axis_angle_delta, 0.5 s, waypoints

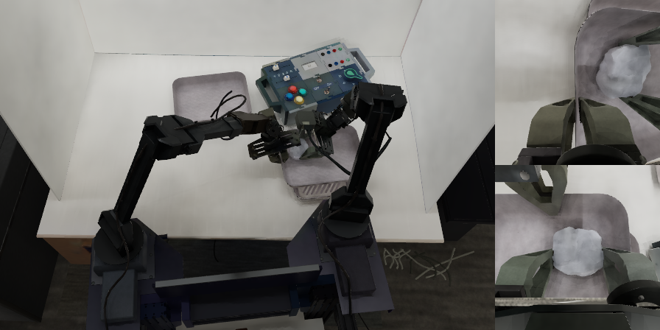R 287 -237 67, -1 57 -82, 100 1 0, 55. L 252 -172 71, 0 -31 -95, 1 -95 31, 2. Camera -425 15 1233, 50 -6 -86, -12 -99 0

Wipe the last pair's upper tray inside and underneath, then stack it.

right position: -0.2 2.9 0.2; rotation: 0.26 0.90 -0.34 0.5; gripper: 3.0
left position: -0.2 0.2 -0.4; rotation: 0.81 0.57 0.14 0.7; gripper: 0.0
